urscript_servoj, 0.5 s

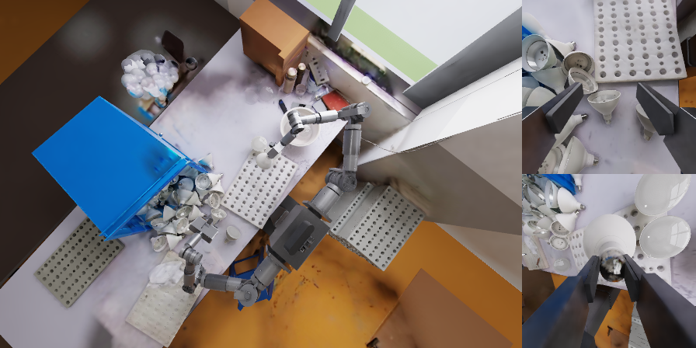R joints 22 41 4 -101 116 79 59, 408 -261 322, 15 45 -88, -2 -89 -45, 22. L joints 13 53 -45 -107 -98 96 14, 423 271 251, 8 -54 -84, -99 -12 -1, 55. Camera 288 -30 1511, 7 -8 -99, -76 -65 0
servoj([0.3794, 0.7171, 0.0646, -1.7667, 2.0264, 1.3858, 1.0364]) # right
rq_move(184) # right
servoj([0.2322, 0.9303, -0.7814, -1.8701, -1.7164, 1.6755, 0.2457]) # left
rq_move(80) # left

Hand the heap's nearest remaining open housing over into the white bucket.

servoj([0.5043, 0.7025, -0.0008, -1.7074, 1.8994, 1.7908, 0.9119]) # right
rq_move(255) # right
servoj([0.3643, 0.7552, -0.7727, -1.9390, -1.6007, 1.7637, 0.2533]) # left
rq_move(116) # left
